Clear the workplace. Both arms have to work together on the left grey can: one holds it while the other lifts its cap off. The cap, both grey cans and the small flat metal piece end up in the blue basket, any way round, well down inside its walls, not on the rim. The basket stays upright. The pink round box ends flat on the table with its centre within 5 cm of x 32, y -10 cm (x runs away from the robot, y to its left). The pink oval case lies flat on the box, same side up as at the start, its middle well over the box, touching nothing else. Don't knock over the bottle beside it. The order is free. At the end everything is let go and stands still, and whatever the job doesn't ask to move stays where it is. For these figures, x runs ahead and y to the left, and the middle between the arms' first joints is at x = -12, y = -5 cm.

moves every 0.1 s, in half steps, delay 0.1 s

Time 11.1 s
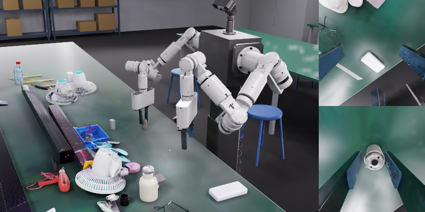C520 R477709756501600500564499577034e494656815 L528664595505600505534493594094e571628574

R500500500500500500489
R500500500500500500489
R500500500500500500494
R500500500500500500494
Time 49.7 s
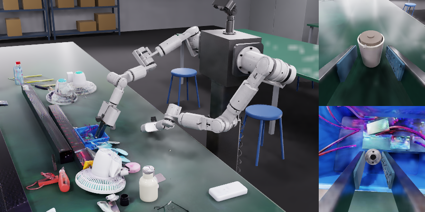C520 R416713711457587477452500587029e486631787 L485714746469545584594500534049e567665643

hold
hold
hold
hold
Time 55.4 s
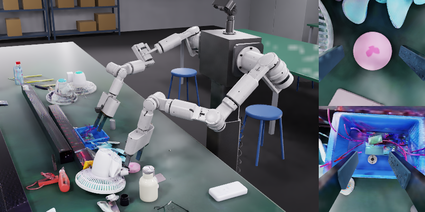C520 R416700711457587478451498587050e483626789 L467712636473595516550500587094e554641605

L500508500
L500506500
L502506501
L500506500
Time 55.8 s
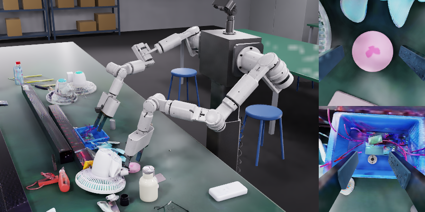C520 R416700711457587478451498587050e483626789 L467713636473595516550500587094e554642605

L500506500
L500504500
L499504502
L500506500e504510508
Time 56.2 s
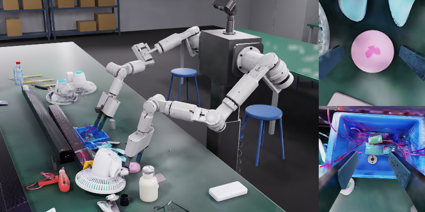C520 R416700711457587478451498587050e483626789 L467714636473595516550500587094e554642605

L502506501e504510506
L502506501
L500504500
L500504500
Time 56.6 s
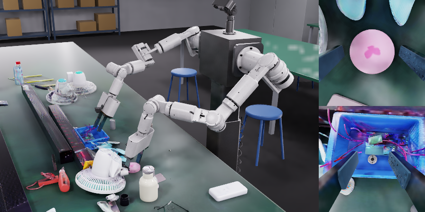C520 R416700711457587478451498587050e483626789 L467716636473595516550500587094e555643606

L500504500
L499504502
hold
hold
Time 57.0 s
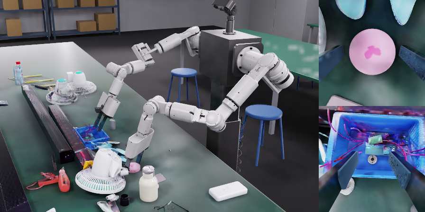C520 R416700711457587478451498587050e483626789 L467716637473595516550500587094e555644606

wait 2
L500500500500500500494
L502500501500500500494
L500500500500500500489
L501500498500500500489
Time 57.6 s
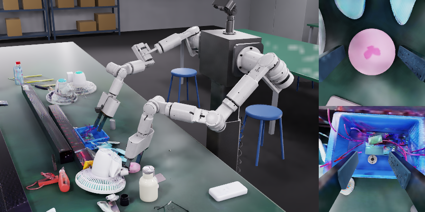C520 R416700711457587478451498587050e483626789 L467716637473595516550500587088e555644606

L501500498500500500489
L500500500500500500489
L500500500500500500489
L500500500500500500489
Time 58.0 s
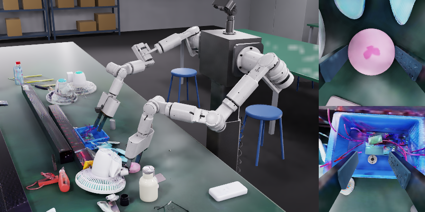C520 R416700711457587478451498587050e483626789 L467717637473595516550500587075e555644606

L500500500500500500494
L500500500500500500494
L500488500500500500494
L500476500500500500504
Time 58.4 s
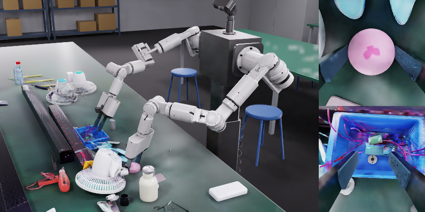C520 R416700711457587478451498587050e483626789 L467716637473595516550500587075e555644606

L500472500
L500480500
L500480500
L500474500
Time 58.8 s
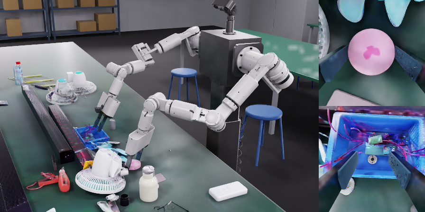C520 R416700711457587478451498587050e483626789 L468712637473595516550500586075e554642606

L498472499
L500472500
L500474500
L500474500
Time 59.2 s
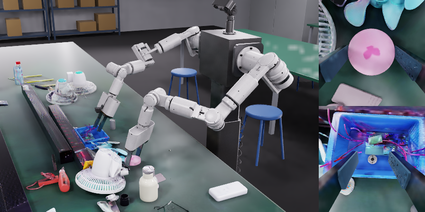C520 R416700711457587478451498587050e483626789 L468707637473595516550500586075e553641605

L498474499
L498472499
L500470500
L500470500
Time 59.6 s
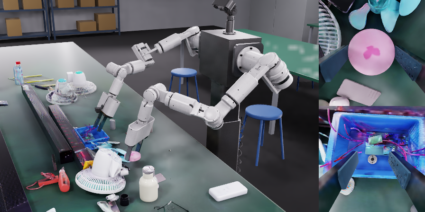C520 R416700711457587478451498587050e483626789 L468701637473595516550500586075e553638604

L500478500
L500490500
hold
hold
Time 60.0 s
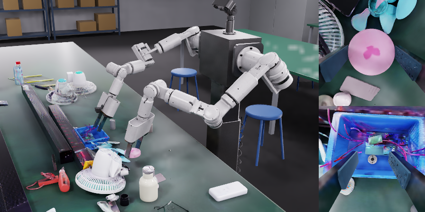C520 R416700711457587478451498587050e483626789 L468698637473595516550500586075e552637605

hold
L505516527499498497500e498510518
L519552599498496495500e491532565
L535578685496496494500e490554622
L551574744497496497500e496558662
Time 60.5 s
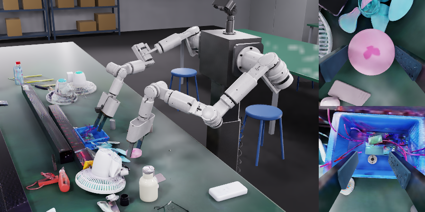C520 R416700711457587478451498587050e483626789 L470704650475596513547500588075e551641613

L557540759501494503500e505544672
L549506728504494506500e514526650
L531490650504498506500e511510598
L514492560e507504539
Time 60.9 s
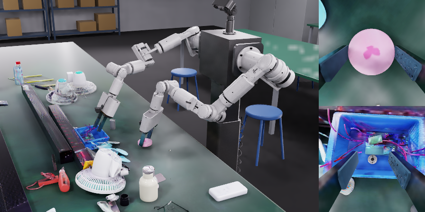C520 R416700711457587478451498587050e483626789 L481711699473595514543499590075e552649642

L502498507e508508514
Le509510512
Le509510512
Le509510512
L500512500
L500524500
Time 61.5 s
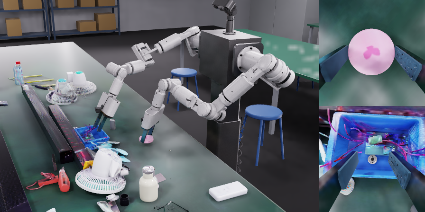C520 R416700711457587478451498587050e483626789 L481711703472595514543499590075e552648645

L502524501499500502500
L500518500
L500516500
L500512500
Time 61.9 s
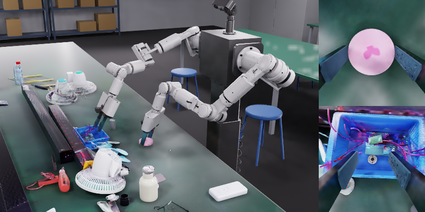C520 R416700711457587478451498587050e483626789 L481715703471595514543500590075e553650645

L500510500
L500506500500500500516
L500502500500500500516
L500500500500500500509
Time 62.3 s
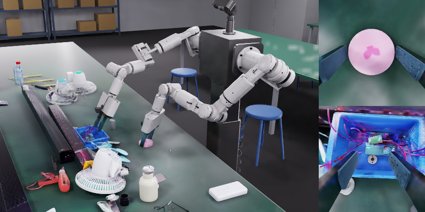C520 R416700711457587478451498587050e483626789 L481716703471595514543500590085e553650645

hold
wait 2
L500488500
L500476500
L499478502
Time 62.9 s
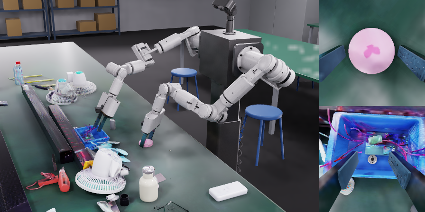C520 R416700711457587478451498587050e483626789 L481715702472595513543500590090e553650645

L500478500500500500494
L500474500500498500494
L499470502500498500493
L499478502500500500495
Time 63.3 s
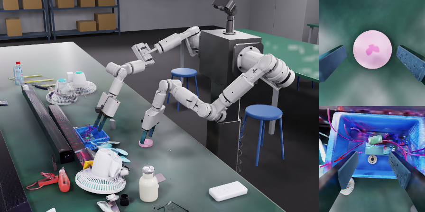C520 R416700711457587478451498587050e483626789 L482711702472595513542500591085e552649645

L500490500
hold
hold
hold
